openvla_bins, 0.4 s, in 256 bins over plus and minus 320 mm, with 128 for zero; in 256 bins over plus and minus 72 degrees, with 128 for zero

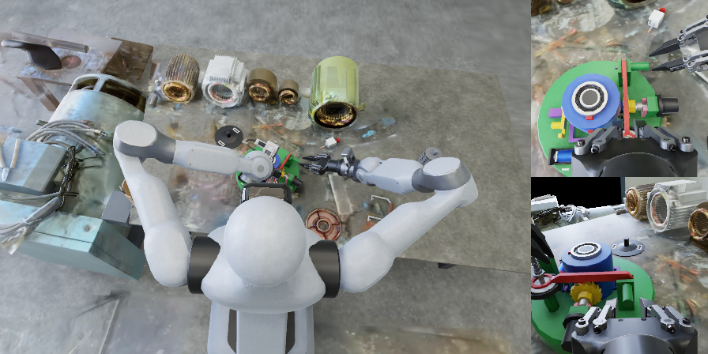R 157 -66 1357, -77 -16 62, 51 -74 44, 33. L 39 -19 1279, 23 5 97, 86 46 -23, 16. Camera 1291, 1 -46 -89

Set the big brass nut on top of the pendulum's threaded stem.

130 128 126 128 128 128 97 128 128 128 128 128 128 46
